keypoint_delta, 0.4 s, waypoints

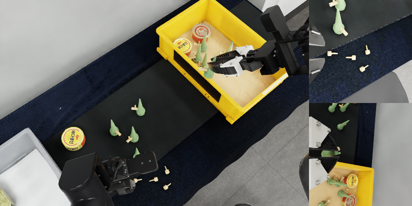R 179 886 584, -61 71 36, 62 13 78, 13. L -70 1043 277, 25 95 20, 24 14 -96, 25. Camera 1117, 0 89 45, 100 0 0

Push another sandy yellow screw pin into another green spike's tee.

R508515576567513565561507531 L500521503495500498497504490
